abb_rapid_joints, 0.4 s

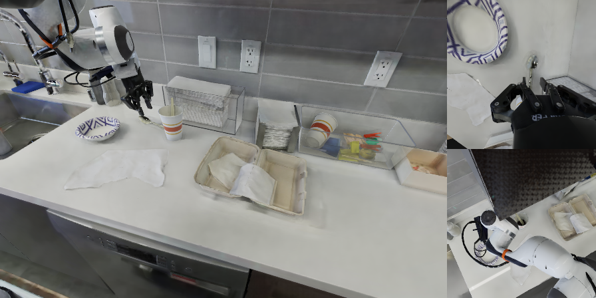R joints -3 29 19 -102 -24 136 130, 669 146 249, 14 -8 -99, 97 -18 15, 44. Camera 26 -362 667, 75 21 -62, 29 -96 3
MoveAbsJ [-3.4,29.1,19.4,-102.3,-23.8,135.6,129.7], vmax, fine, tool0;
g_MoveTo 43.6;

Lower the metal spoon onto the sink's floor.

MoveAbsJ [-3.2,33.9,17.7,-101.2,-25.9,139.3,129.8], vmax, fine, tool0;
g_MoveTo 34.0;
